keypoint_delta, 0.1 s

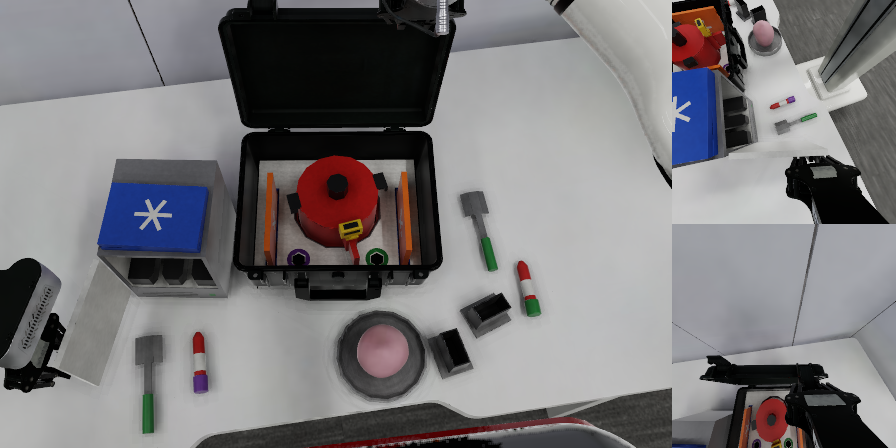R 86 493 478, 0 88 48, 100 0 1, 22. L -332 716 147, 21 98 -4, -18 0 -98, 21. Camera 827, 0 91 42, 100 0 0

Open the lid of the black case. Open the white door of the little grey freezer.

R501501501524502499479502498 L500500500499500496501500504
